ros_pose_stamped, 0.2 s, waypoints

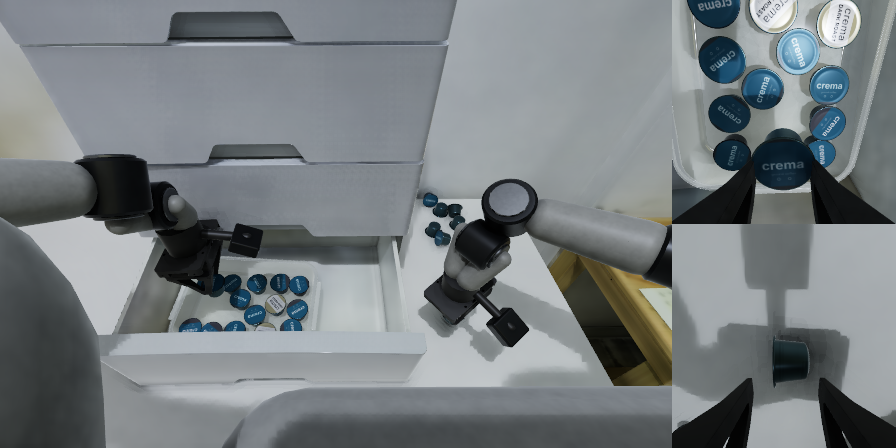R 378 -159 53, 15 -19 -97, -57 78 -24, 41. L 382 271 135, -4 -7 -100, -100 0 4, 35. Base. Camera 64 61 596, 70 0 -72, 0 -100 0
right_pose: {position: {x: 0.3784, y: -0.1592, z: 0.0533}, orientation: {x: -0.307, y: 0.944, z: -0.116, w: 0.041}}
right_gripper: {position: 0.0412}
left_pose: {position: {x: 0.3816, y: 0.2707, z: 0.1350}, orientation: {x: 0.707, y: -0.706, z: 0.012, w: 0.039}}
left_gripper: {position: 0.0346}
base: {forward: 0.0000, left: 0.0000, turn_left: 0.000}

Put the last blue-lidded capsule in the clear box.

right_pose: {position: {x: 0.3796, y: -0.1626, z: 0.0473}, orientation: {x: -0.306, y: 0.944, z: -0.118, w: 0.042}}
right_gripper: {position: 0.0427}
left_pose: {position: {x: 0.3824, y: 0.2720, z: 0.1249}, orientation: {x: 0.707, y: -0.706, z: 0.013, w: 0.037}}
left_gripper: {position: 0.0322}
base: {forward: 0.0000, left: 0.0000, turn_left: -0.001}
